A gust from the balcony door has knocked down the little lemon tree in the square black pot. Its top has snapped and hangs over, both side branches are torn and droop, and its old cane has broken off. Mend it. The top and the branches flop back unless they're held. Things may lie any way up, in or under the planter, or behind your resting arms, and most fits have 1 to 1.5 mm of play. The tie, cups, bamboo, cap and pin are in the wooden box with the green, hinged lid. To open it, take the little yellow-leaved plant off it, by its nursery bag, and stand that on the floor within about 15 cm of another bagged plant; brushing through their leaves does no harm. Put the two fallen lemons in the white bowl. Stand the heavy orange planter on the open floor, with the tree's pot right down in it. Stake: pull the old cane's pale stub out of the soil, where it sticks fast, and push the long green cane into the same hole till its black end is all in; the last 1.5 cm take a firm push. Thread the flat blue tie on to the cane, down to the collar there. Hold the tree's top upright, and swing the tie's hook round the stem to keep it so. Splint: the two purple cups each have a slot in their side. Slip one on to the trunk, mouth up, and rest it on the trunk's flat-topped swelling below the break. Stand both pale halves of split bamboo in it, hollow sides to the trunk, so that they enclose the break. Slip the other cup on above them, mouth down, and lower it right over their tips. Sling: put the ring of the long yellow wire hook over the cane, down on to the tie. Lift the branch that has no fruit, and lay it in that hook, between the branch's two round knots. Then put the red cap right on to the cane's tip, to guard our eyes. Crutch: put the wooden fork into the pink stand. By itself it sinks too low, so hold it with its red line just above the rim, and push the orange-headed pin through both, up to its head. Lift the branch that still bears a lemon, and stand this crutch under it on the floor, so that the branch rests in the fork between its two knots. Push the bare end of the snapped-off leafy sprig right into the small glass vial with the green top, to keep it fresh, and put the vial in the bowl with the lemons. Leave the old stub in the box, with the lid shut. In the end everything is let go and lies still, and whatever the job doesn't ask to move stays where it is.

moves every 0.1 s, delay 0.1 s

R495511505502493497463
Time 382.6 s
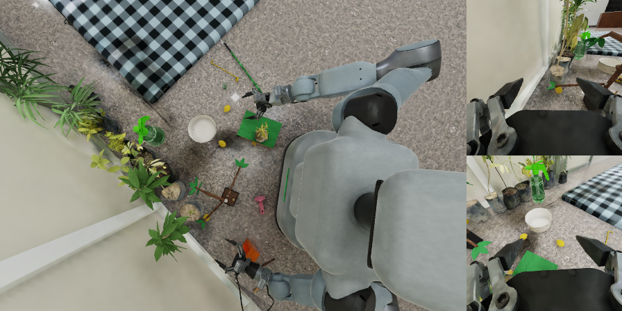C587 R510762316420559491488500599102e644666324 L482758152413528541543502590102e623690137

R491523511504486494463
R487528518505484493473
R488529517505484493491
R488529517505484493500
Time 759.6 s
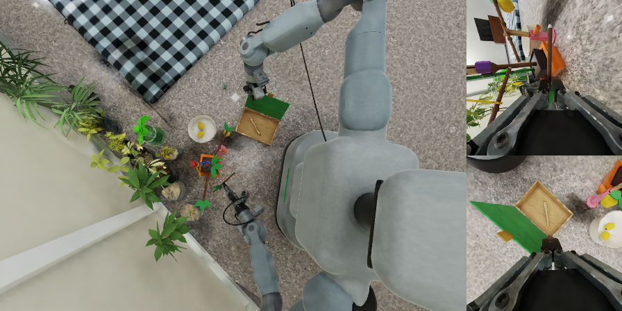C587 R526767328507595468408494461000e588636362 L487789226448551569534586462007e540689108

R516498531495503499500
R517501523496502498500
R515502519497501498500
R512501514497501499500
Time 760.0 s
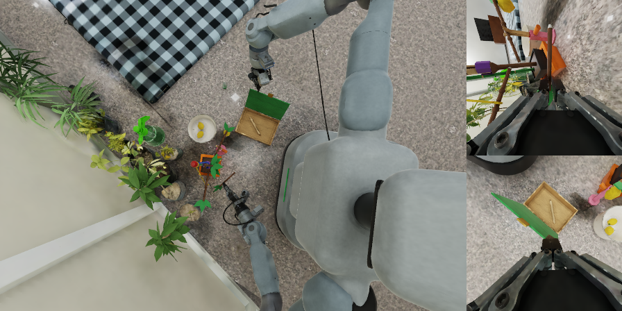C587 R531766338508592461407492463000e592635361 L487789226448551569534586462007e540689108

R510502513498502499500
R509502510
R507501508499500499500
R506502505
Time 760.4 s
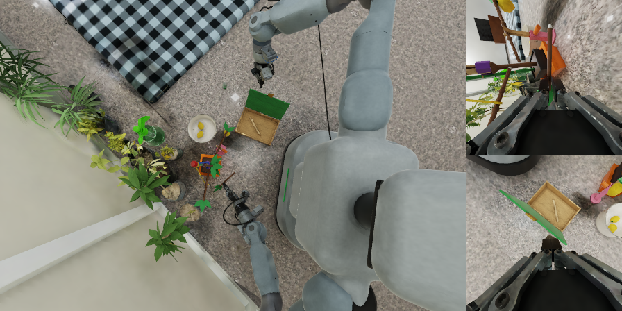C587 R535766343508591458407492465000e592634361 L487789226448551569534586462007e540689108

R504503504
R503506501499500499500
R502508501
R503509500
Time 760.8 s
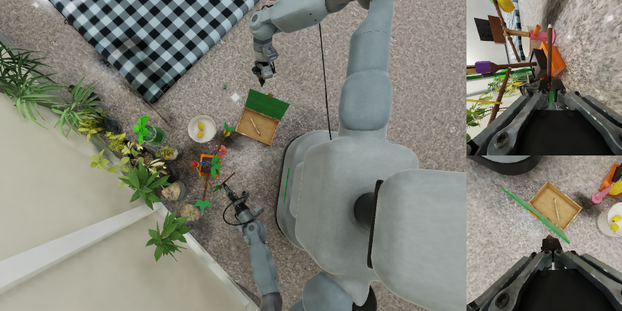C587 R535767344508590457407492465000e592635361 L487789226448551569534586462007e540689108

R503506500
R503503500
R501501501
hold
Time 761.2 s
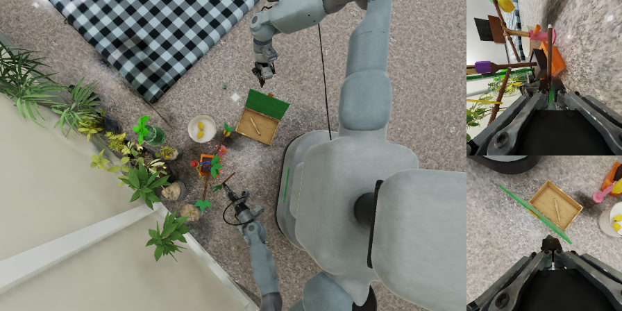C587 R536769344508590457407492465000e590636362 L487789226448551569534586462007e540689108

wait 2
R503513495
R504525490
R506523490
R505516494
R503509497
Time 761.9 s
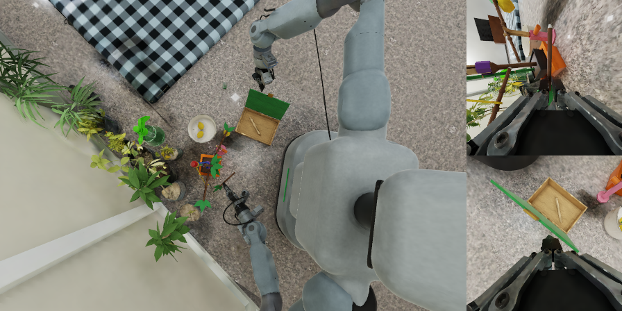C587 R537776341508590457407492465000e586638362 L487789226448551569534586462007e540689108

R502504498
R499500497
R498499495
R493494483501499500500
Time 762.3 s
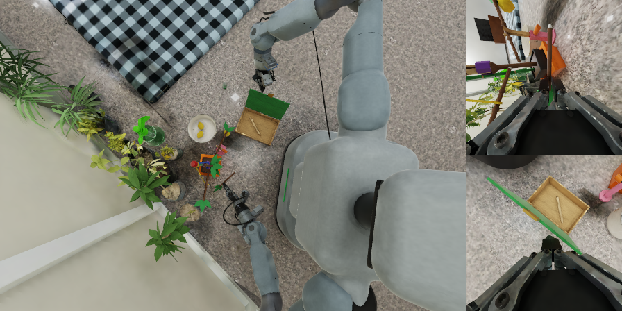C587 R537778340509590457407493465000e586639362 L487789226448551569534586462007e540689108

R488490473
R483489465500498500500
R484492465501498500500
R483496464501498501500
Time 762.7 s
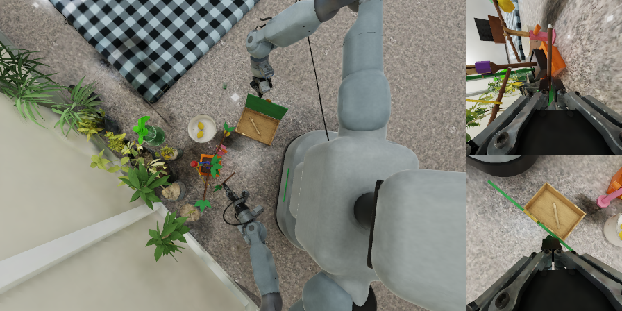C587 R534775330511591460407495464000e585639362 L487789226448551569534586462007e540689108

R485499464500497500500
R485503465
R485507467501498500500
R487511469
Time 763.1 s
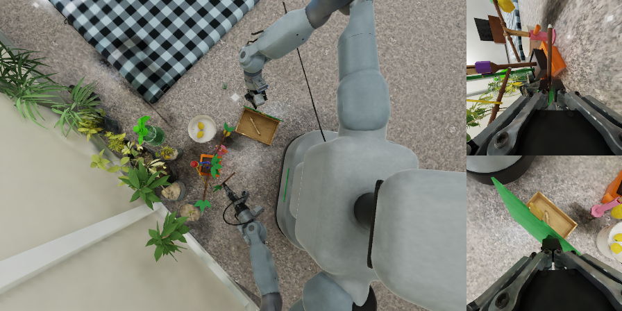C587 R528776317512592462408496461000e579642362 L487789226448551569534586462007e540689108

R489514469501497499500e482521496
R491519472501498499500e481524495
R490522473501499499500
R492525479502498499500
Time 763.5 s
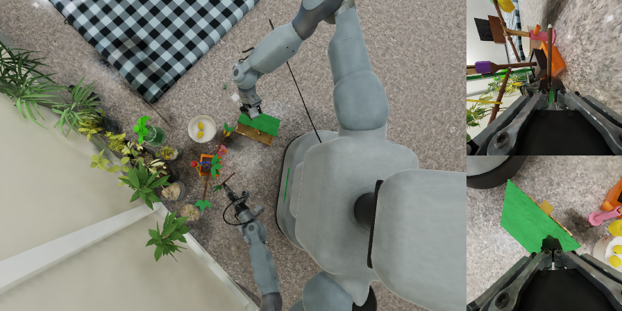C587 R523783305514592464409497458000e571650360 L487789226448551569534586462007e540689108

R492527481
R495529486502499499500
R497527491
R498520494501499499500
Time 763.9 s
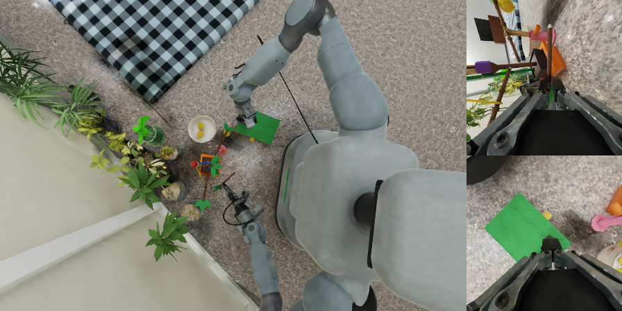C587 R520793297516593466410499456000e562658356 L487789226448551569534586462007e540689108

R499517498
R499515498
R500513498
R501511499e500510496
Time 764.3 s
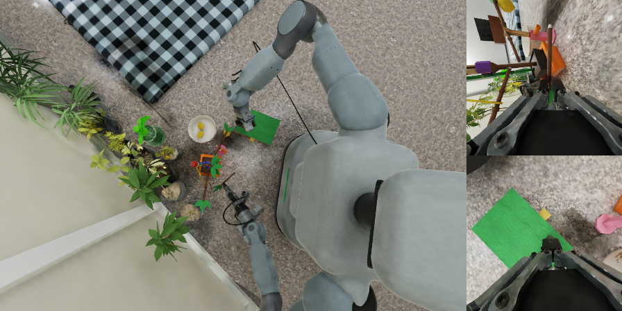C587 R519800295516593467410500456000e558663354 L487789226448551569534586462007e540689108

R500507499e502507498
R499506499
R498506499
R499507500
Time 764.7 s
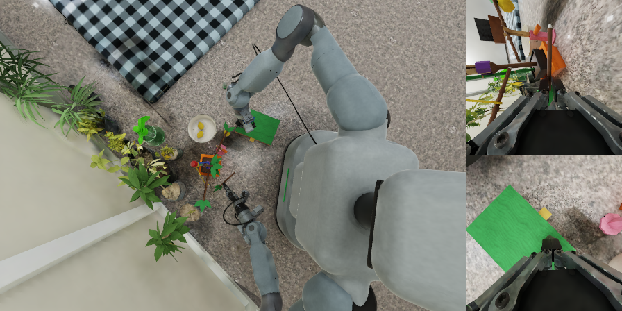C587 R519803295517593467410500456000e557665353 L487789226448551569534586462007e540689108

R499507500
R499506499
R499503499
hold
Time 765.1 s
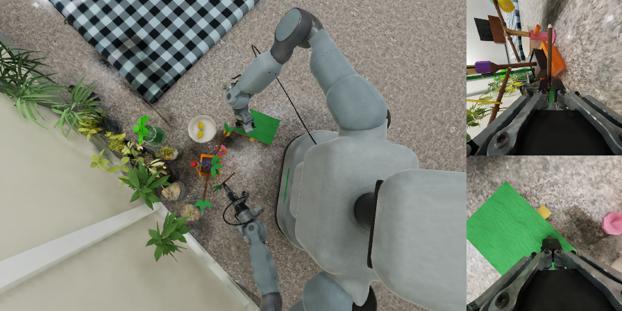C587 R519805294517593467410500456000e556667352 L487789226448551569534586462007e540689108

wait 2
R500491500
R501482500
R498483503
R496488504
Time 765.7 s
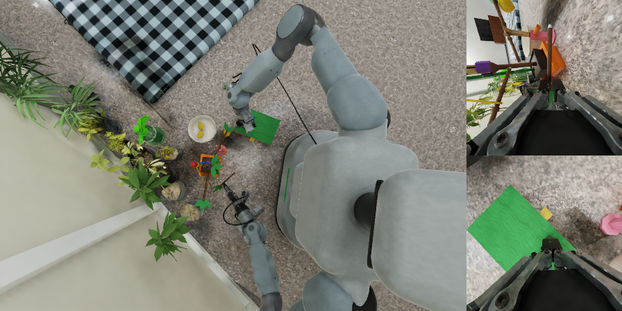C587 R520802295517593467411501455000e558665353 L487789226448551569534586462007e540689108

R496493514501500501530
R496496523502499501530
R495498532502499501524
R494499537503499502507
